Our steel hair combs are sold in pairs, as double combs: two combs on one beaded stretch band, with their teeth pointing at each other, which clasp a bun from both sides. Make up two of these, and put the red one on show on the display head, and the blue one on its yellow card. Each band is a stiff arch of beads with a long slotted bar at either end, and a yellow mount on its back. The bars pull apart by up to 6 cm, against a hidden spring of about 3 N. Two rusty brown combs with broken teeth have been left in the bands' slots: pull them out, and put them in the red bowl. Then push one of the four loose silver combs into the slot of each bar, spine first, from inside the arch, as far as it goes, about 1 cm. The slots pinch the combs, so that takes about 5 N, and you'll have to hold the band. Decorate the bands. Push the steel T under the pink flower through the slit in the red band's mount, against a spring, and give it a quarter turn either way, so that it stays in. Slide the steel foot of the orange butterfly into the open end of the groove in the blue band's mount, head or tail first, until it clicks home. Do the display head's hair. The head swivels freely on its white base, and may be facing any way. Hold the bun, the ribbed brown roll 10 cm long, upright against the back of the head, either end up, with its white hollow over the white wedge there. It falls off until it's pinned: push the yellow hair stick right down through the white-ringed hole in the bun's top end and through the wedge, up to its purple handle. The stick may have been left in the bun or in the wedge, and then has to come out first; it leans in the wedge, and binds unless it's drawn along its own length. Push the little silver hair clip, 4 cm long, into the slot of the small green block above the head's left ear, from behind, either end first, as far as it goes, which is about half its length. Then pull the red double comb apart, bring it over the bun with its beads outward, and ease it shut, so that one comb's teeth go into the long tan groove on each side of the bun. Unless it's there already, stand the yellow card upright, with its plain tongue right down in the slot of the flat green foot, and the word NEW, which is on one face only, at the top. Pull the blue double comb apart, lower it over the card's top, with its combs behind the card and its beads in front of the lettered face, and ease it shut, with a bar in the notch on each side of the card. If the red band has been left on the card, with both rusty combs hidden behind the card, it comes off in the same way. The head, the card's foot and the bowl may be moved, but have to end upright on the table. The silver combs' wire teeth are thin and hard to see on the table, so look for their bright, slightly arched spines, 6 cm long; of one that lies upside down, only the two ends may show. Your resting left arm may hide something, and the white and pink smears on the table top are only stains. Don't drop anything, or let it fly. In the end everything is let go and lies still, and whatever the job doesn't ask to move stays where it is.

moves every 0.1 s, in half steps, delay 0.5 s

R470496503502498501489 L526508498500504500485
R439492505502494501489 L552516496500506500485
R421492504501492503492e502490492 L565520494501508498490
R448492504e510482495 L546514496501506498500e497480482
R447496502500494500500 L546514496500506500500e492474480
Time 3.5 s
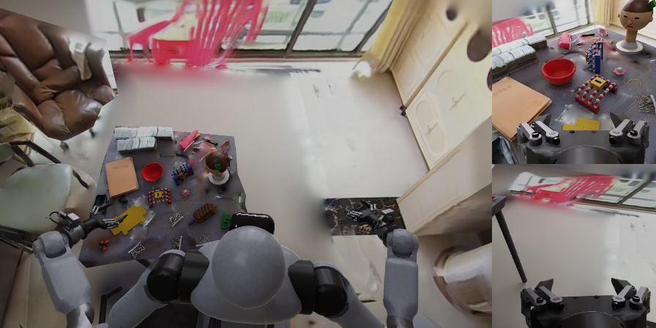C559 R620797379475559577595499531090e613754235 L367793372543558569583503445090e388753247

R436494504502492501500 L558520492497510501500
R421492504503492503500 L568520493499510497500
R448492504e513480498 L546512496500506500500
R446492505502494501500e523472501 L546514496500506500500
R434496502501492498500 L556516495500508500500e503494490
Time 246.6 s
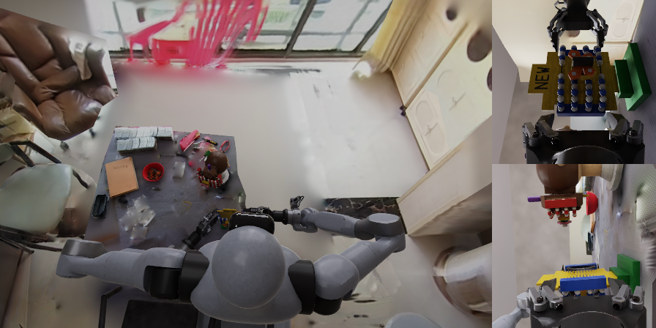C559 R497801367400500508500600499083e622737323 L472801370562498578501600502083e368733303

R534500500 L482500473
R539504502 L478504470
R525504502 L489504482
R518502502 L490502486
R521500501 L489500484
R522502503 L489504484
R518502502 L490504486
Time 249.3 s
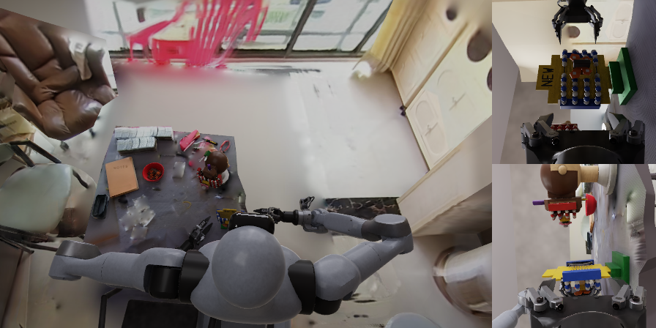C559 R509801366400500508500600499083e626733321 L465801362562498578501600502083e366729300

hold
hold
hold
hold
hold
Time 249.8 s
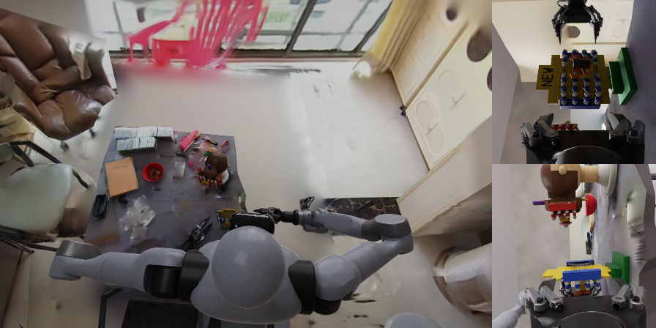C559 R509801366400500508500600499083e626733321 L465801362562498578501600502083e366729300

hold
hold
hold
hold
hold
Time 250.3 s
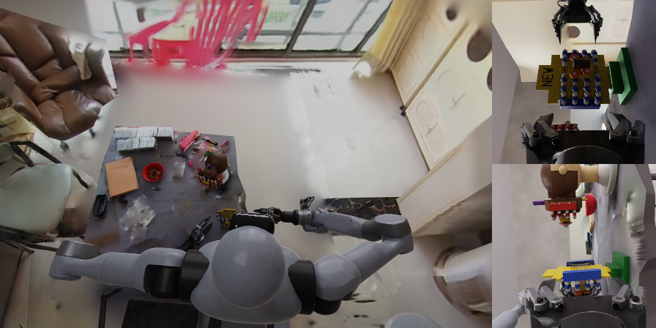C559 R509801366400500508500600499083e626733321 L465801362562498578501600502083e366729300

done
